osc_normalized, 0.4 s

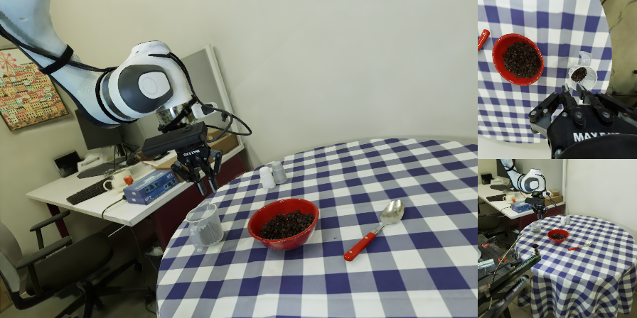R 563 39 145, 2 1 -100, -37 93 0, 21. Camera 133 -399 382, 76 57 -30, 49 -82 -31

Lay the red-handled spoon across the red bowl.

[0.033, -0.296, -0.041, 0.006, -0.001, -0.177, 0.48]
